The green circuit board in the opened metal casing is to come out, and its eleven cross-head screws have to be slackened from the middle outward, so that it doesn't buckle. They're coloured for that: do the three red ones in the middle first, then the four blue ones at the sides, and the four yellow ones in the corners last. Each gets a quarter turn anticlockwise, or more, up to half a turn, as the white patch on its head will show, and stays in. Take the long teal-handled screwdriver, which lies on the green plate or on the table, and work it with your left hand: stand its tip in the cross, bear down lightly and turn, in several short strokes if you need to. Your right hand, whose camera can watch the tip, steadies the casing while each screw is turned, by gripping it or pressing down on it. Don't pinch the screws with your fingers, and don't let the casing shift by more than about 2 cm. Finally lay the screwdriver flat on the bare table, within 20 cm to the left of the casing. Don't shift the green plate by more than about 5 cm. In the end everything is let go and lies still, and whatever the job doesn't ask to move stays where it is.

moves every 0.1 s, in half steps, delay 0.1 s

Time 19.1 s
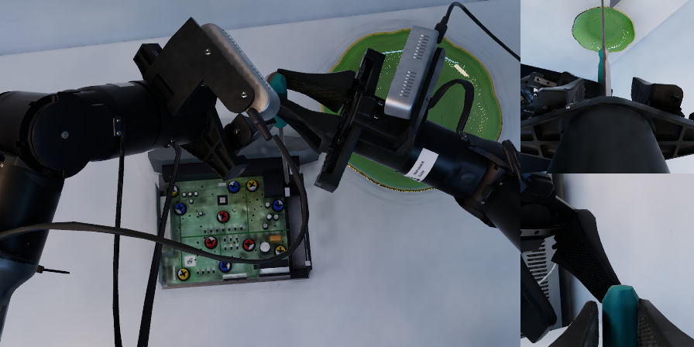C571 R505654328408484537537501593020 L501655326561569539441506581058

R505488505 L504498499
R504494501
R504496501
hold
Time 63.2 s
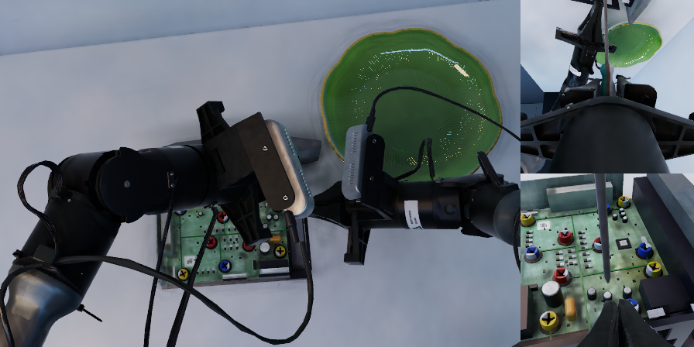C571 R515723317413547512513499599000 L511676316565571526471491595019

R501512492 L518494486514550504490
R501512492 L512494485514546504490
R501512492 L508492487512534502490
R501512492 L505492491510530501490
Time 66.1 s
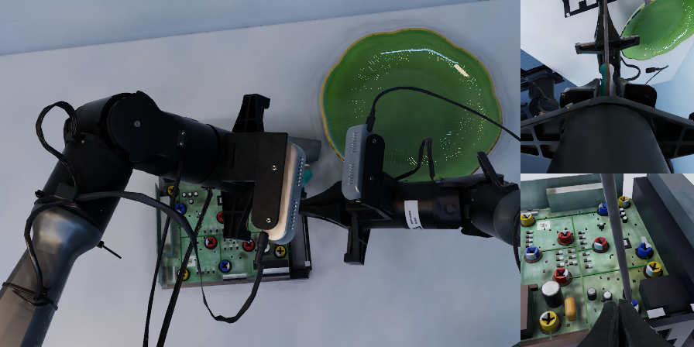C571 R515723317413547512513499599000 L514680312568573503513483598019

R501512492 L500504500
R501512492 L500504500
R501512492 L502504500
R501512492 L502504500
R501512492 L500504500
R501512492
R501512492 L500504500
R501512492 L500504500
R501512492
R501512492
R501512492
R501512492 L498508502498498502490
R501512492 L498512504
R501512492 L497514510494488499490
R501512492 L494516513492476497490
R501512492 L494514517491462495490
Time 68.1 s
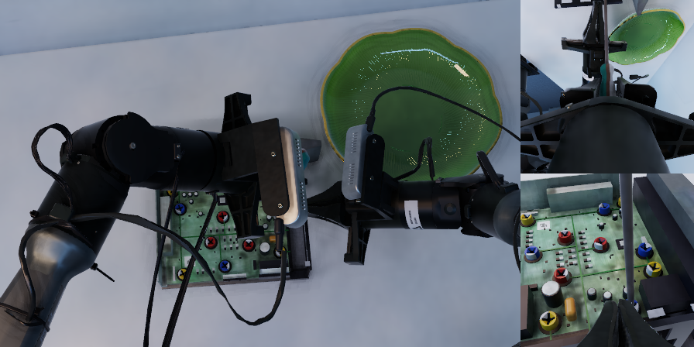C571 R515723317413547512513499599000 L513680317568570521482488598019

R501512492 L492514517491448495490
R501512492 L492514515493448495490
R501512492 L492516513493448495490
R501512492 L490516513493448495490
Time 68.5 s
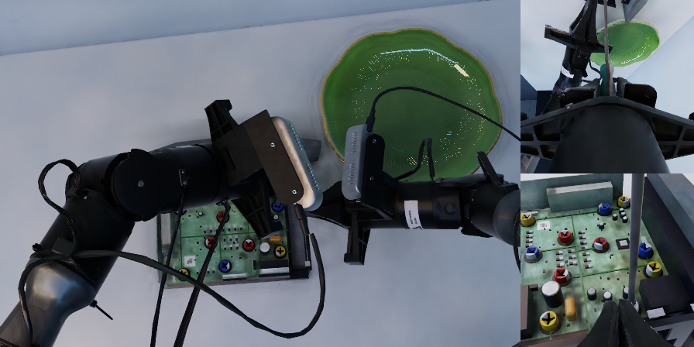C571 R515723317413547512513499599000 L512680320564568536458492590019

R501512492 L490516513493448495490
R501512492 L491516511493448495490
R501512492 L489516511493448495490
R501512492 L489516509493450495490
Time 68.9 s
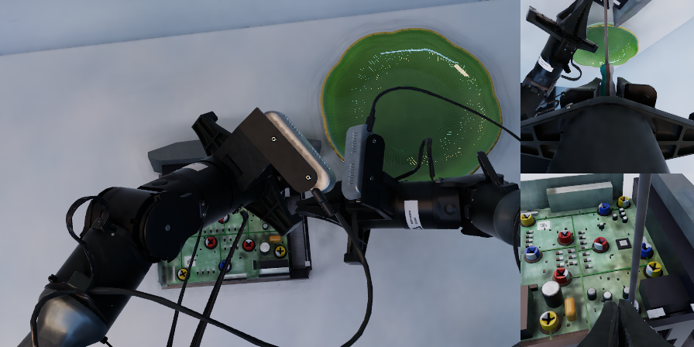C571 R515723317413547512513499599000 L511680322553568551434496575019

R501512492 L489516509493450495490
R501512492 L487516506493450495490
R501512492 L487516504493448495490
R501512492 L486518502493448495490
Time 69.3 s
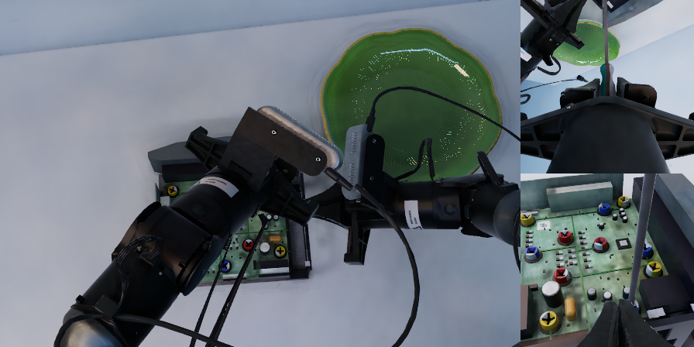C571 R515723317413547512513499599000 L508680324537568564413500550019

R501512492 L486518502493448495490
R501512492 L483518504493448495490
R501512492 L483518504491446495490
R501512492 L481518504491446495490
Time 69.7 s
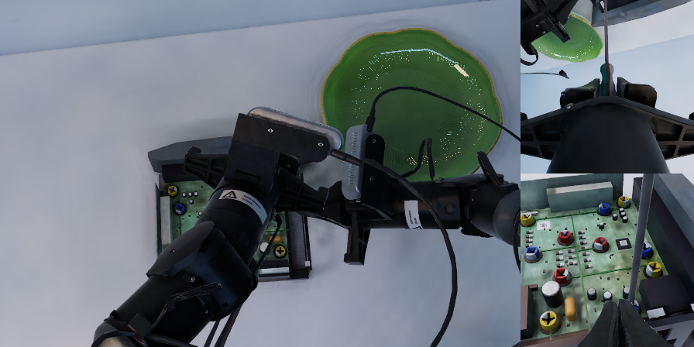C571 R515723317413547512513499599000 L506680325522568570404504527019

R501512492 L482518502491446495490
R501512492 L482518500493448495490
R501512492 L484518498493448495490
R501512492 L484518496493448495490
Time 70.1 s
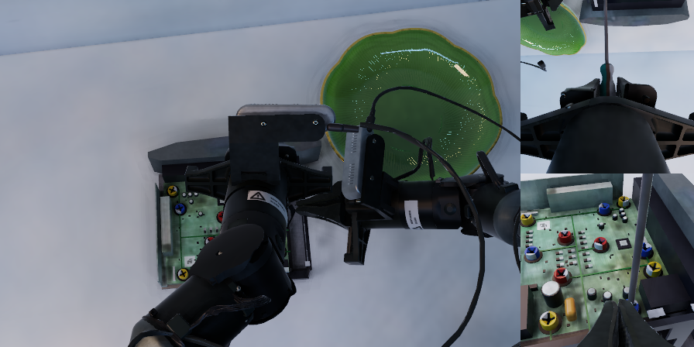C571 R515723317413547512513499599000 L502680326502569572400508495019

R501512492 L482518496491448493490
R501512492 L482518496491448493490
R501512492 L483518494491448493490
R501512492 L485512494493456493490
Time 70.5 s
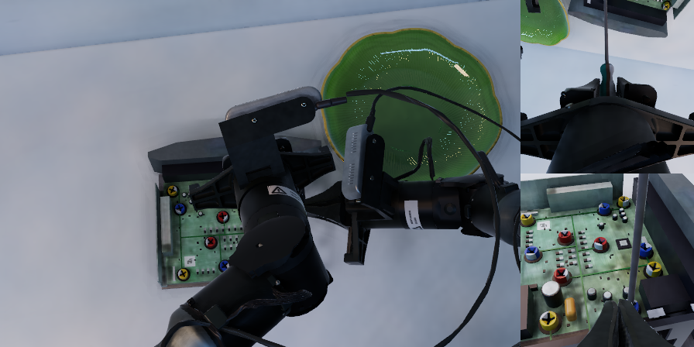C571 R515723317413547512513499599000 L499680325485572568407512466019

R501512492 L485508494495466493490
R501512492 L487496494499480494490
R501512492 L487484494502490496490
R501512492 L493474493506506499490
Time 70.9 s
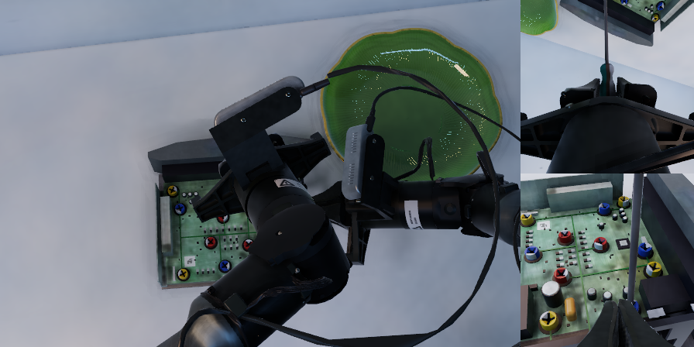C571 R515723317413547512513499599000 L497681325478573564412514454019

R501512492 L499466490510520499490
R501512492 L498458484516534502490
R501512492 L499456480519544507490
R501512492 L499460480523550509490
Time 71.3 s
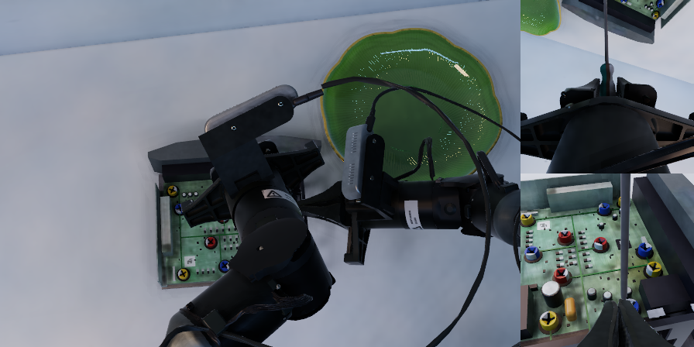C571 R515723317413547512513499599000 L495678322486571569408516465019

R501512492 L499464480523552509490
R501512492 L499470478523554509490
R501512492 L497474477523554509490
R501512492 L497476479521554511490
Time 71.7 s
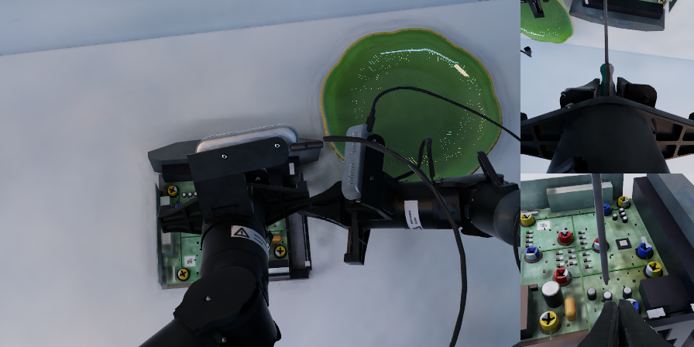C571 R515723317413547512513499599000 L495676317504565576401514493019

R501512492 L496476481519552510490
R501512492 L498476482517554512490
R501512492 L499478480515554512490
R501512492 L501480478512552514490
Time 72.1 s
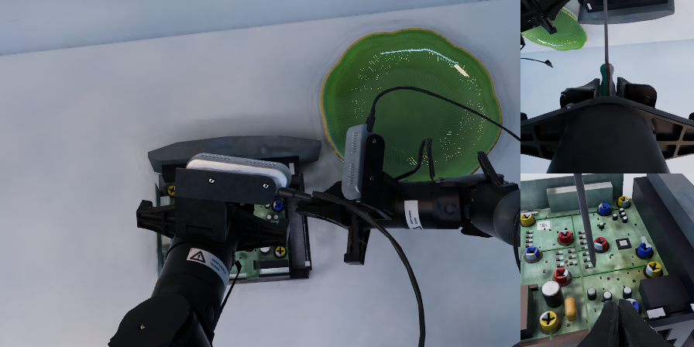C571 R515723317413547512513499599000 L494675314519561577402508518019

R501512492 L503480478511550511490
R501512492 L503480480509546511490
R501512492 L502480484507542509490
R501512492 L502480484507538507490
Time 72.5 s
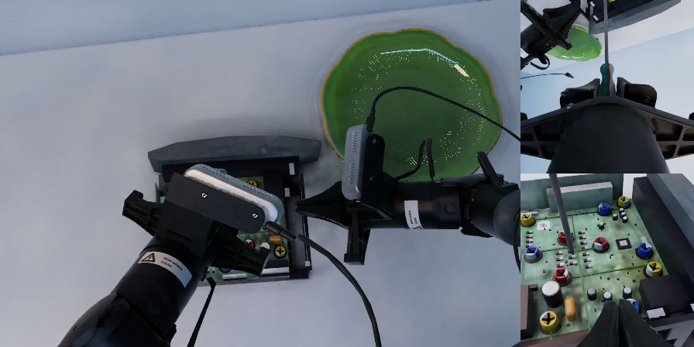C571 R515723317413547512513499599000 L494675311534563570410501543019

R501512492 L500480486507538505490
R501512492 L498478484507540505490
R501512492 L496482481507544505490
R501512492 L495484473505548507490
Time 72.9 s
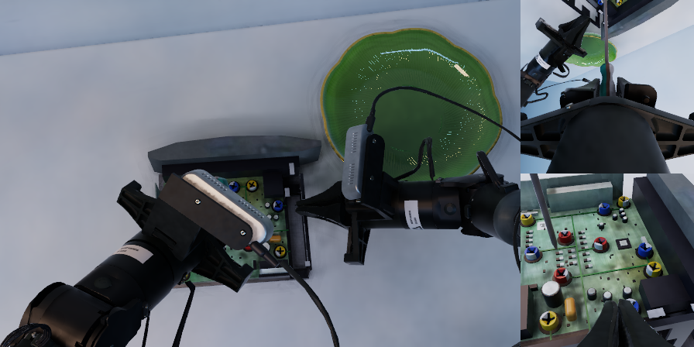C571 R515723317413547512513499599000 L494675307547565559423498564019

R501512492 L498482471505552505490
R501512492 L498482467508552503490
R501512492 L500480468510550501490
R501512492 L501484478508536501490
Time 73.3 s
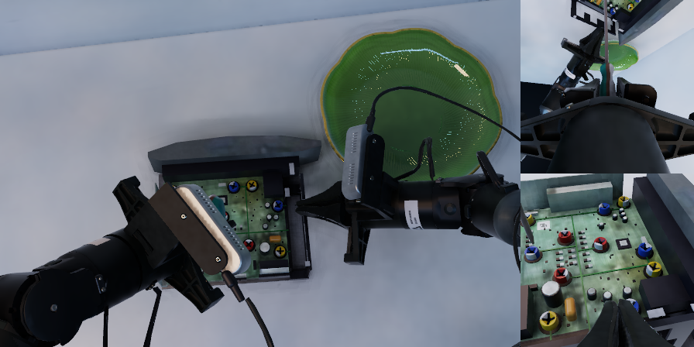C571 R515723317413547512513499599000 L493675302560567544444496583019

R501512492 L500488482508532501490
R501512492 L500494488506530501490
R501512492 L500498488506530501490
R501512492 L503500492506530499490
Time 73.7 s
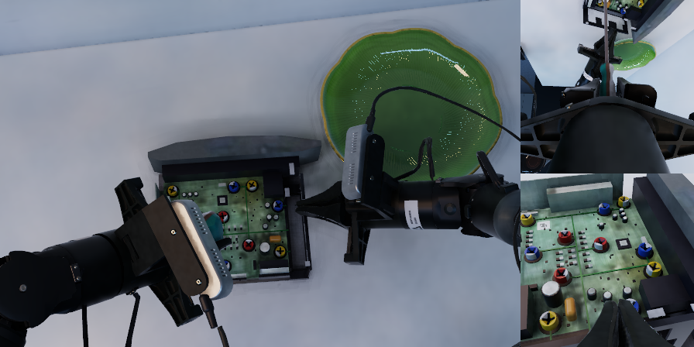C571 R515723317413547512513499599000 L493676298566567534459494591019

R501512492 L505502495506530499490
R501512492 L504500499504524499490
R501512492 L504498499504520499490
R501512492 L502494500504512499490
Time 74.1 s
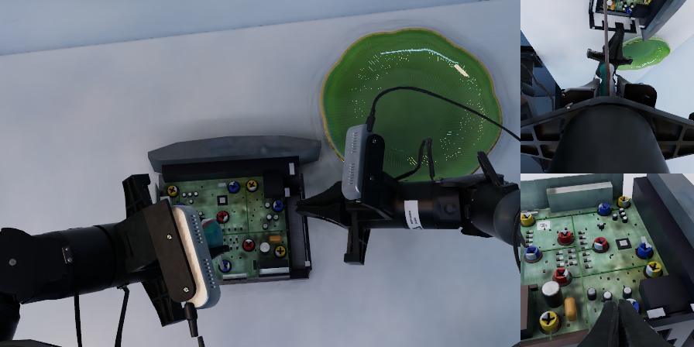C571 R515723317413547512513499599000 L493678297570567526471493596019

R501512492 L502490502504506499490
R501512492 L501490504
R501512492 L501490504
R501512492 L501490504
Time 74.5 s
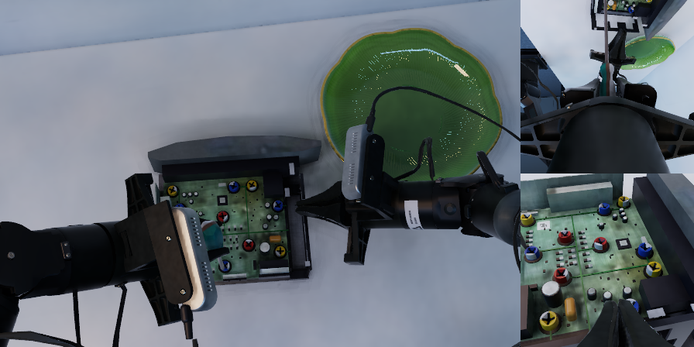C571 R515723317413547512513499599000 L493678297570567525473492596019

R501512492 L502490502
R501512492 L502494502
R501512492
R501512492
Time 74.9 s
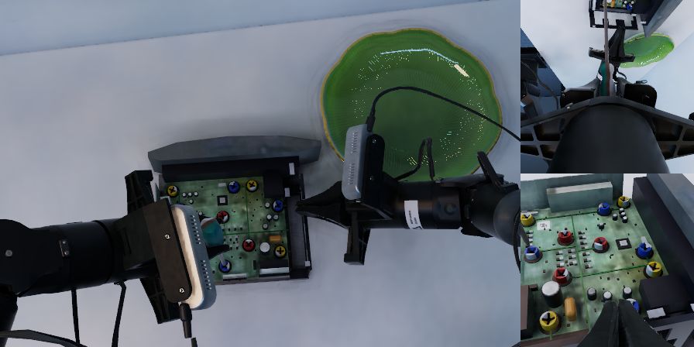C571 R515723317413547512513499599000 L493677298571566525474491596019

R501512492
R501512492
R501512492
R501512492
R501512492
R501512492 L502500500
R501512492 L502502502
R501512492 L504504502498500500490
R501512492 L503508504496500499490
R501512492 L503510506
R501512492 L503510506496500499490
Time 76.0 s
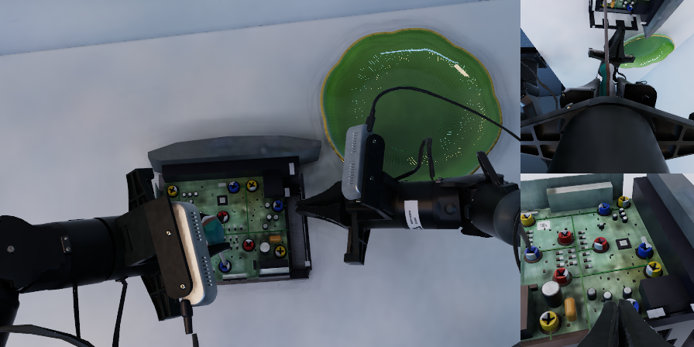C571 R515723317413547512513499599000 L493678298571566524474493596019

R501512492 L501508504
R501512492 L502504502
R501512492 L502504500
R501512492
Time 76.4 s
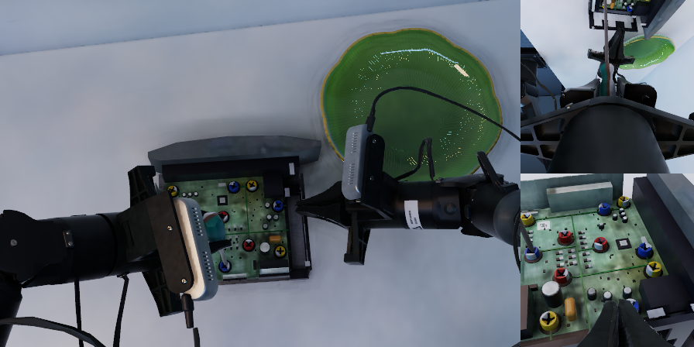C571 R515723317413547512513499599000 L493678299571566524474494596019

R501512492
R501512492
R501512492
R501512492
R501512492
R501512492
R501512492
R501512492
R501512492
R501512492
R501512492 L500506502498500502490
R501512492 L497512506496498501490
R501512492 L495516507494488501490
R501512492 L495520509494478501490
R501512492 L493520507492464501490
R501512492 L494522503494454501490
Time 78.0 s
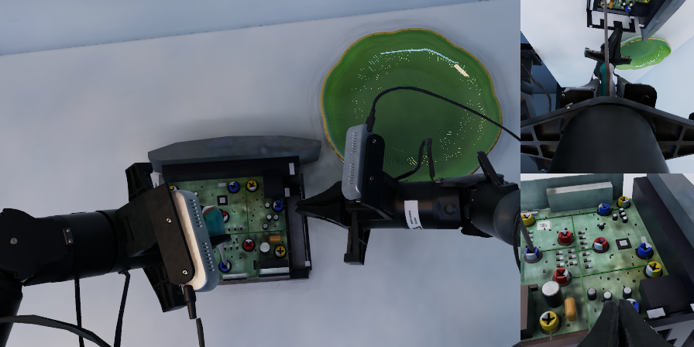C571 R515723317413547512513499599000 L493678301570566527467496594019

R501512492 L494522501494450501490
R501512492 L494522499494448501490
R501512492 L492522499494448501490
R501512492 L492520497494450501490
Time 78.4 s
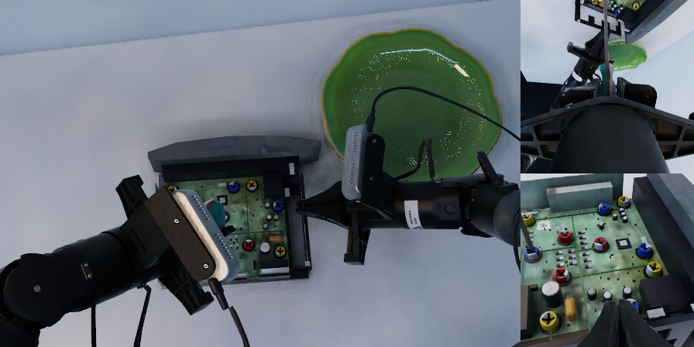C571 R515723317413547512513499599000 L493680303560566546440498580019

R501512492 L492512497496452501490
R501512492 L493512495496454501490
R501512492 L493512495496460499490
R501512492 L493512493496464499490
